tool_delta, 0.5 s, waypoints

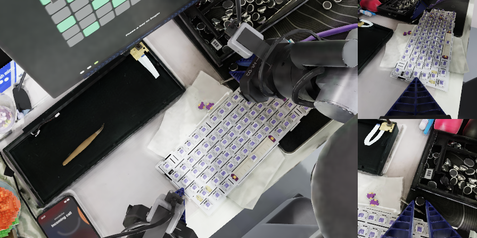R 108 843 279, -52 79 33, 54 1 84, 23. L 3 823 45, 36 56 74, 90 0 -44, 0. Camera 861, 0 98 21, 100 0 0

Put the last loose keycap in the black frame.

R499500503500500499496
